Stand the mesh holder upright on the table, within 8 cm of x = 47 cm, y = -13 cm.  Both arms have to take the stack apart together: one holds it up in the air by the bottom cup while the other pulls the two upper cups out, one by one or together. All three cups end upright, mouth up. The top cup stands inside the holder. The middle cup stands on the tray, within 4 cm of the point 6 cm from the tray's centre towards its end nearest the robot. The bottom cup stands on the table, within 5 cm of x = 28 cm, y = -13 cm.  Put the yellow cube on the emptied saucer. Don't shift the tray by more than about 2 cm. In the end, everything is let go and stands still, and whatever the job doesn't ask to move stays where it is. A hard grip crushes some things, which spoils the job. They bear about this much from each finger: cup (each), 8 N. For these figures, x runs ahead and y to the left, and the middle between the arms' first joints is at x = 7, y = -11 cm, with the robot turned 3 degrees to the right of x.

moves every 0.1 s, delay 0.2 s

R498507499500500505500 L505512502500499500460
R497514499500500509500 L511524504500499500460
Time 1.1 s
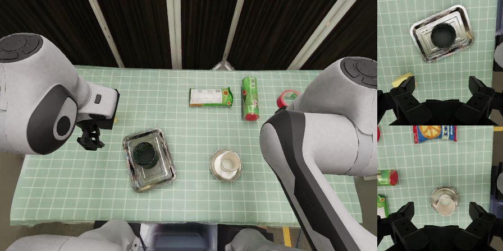C568 R564646294502600498492498400085e555558178 L439643302500600498492498400085e430558186

R494522498501499514500 L517538505500498500460
R492530497501498518500 L522549505500498500467
R490534497501498519500 L525553505499497499482
R489535497500498519500 L527554505499497499492
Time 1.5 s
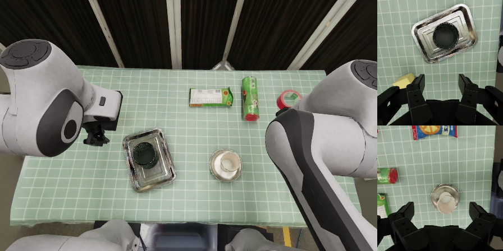C568 R565648294495600499492498400085e556558178 L441648303499600500493500400049e430558187

R488535498500498519500 L527553506498497499500
R488534499500498519500 L527552506498497499500
R488534499500498519500 L526552506498497498500
R489534499500498519500 L526552506499497498500
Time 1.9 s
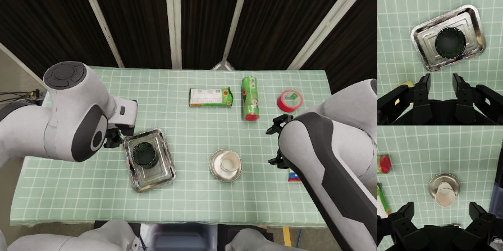C568 R563655292477597500493499400085e560557179 L447662305499600501494501400036e431555195

R489534499500498518500 L526552505499497498500
R489538499500498520500 L525551504499496499500
R488541498500498523500 L525549504498496499500
R489545498500498524500 L519536502498497499500
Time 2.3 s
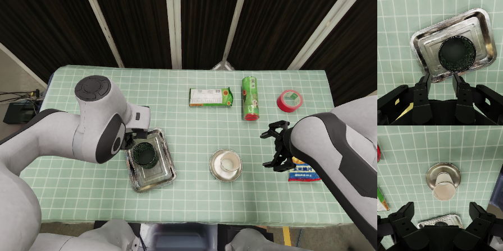C568 R560663292460591501494499400085e564555185 L453675307499600502496502400036e433552206

R490548498500498524500 L514524501498498498500
R492550498500498524500 L509513500
R493548498499498522500 L507505501
R497538500498498516500 L507502501
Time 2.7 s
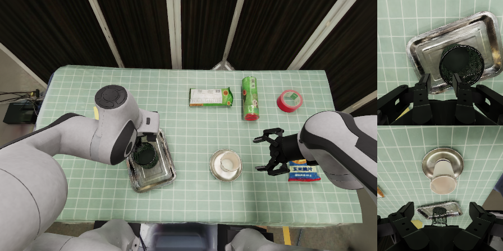C568 R557673291437578503496500400085e570553197 L457685308498600500497500400036e436550217

R499532502498498513500 L507502501
R499527505499498512500 L506502501
R497524504500498512500 L504503500
R499523503499498511500 L502503500
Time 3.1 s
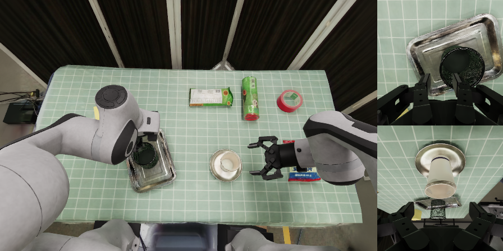C568 R555683289424565503496500400085e570551216 L458685308500600500498500400036e436550218

R500520503499498508500 L501503501
R500518503499498506500 L500502501
R500516503500499506500
R499514503501499507500
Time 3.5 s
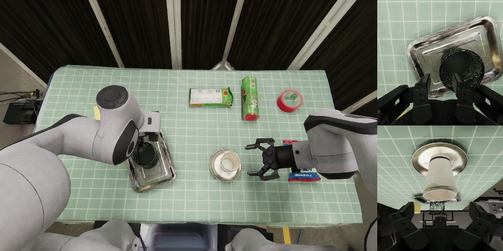C568 R554688289418557502498499400085e568553231 L459685308500600500498500400036e436550218

R499514502501499507500
R500515502501500507500
R502513502500500506500
R502511502500500504500
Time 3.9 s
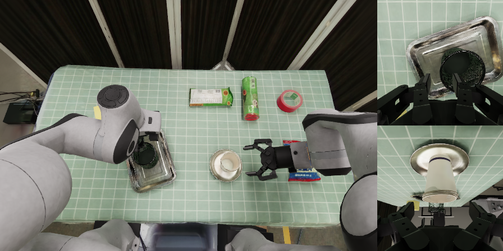C568 R553690289415552501499500400085e566555239 L459686308500600500499500400036e436550219

R502508503
R501506503
R500504503
R500504503
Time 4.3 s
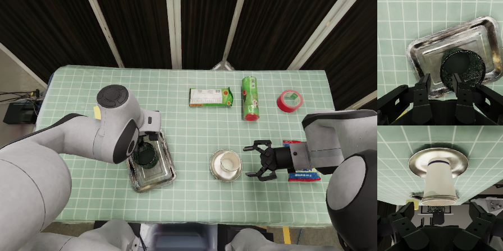C568 R553692289414550500500499400085e565557245 L459686308500600500499500400036e436550219

R500505502
R501505501
R501504500
hold
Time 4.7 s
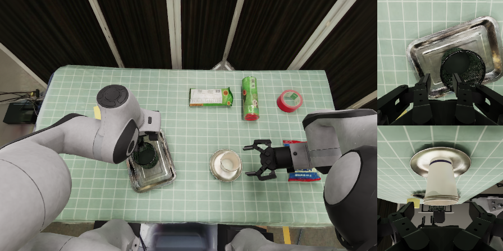C568 R553692289413549501499500400085e565558246 L459686308500600500499500400036e436550219

hold
R499498501
R499497501
R499497500
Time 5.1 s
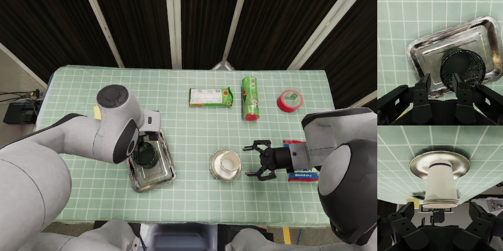C568 R553694289413549500499499400085e565559248 L459686308500600500499500400036e436550219

R499497500
R499497500
R499497500
R499497500
R499497500
R499497500
R499497500
R499497500
R499498500
R499498499
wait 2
R500500498
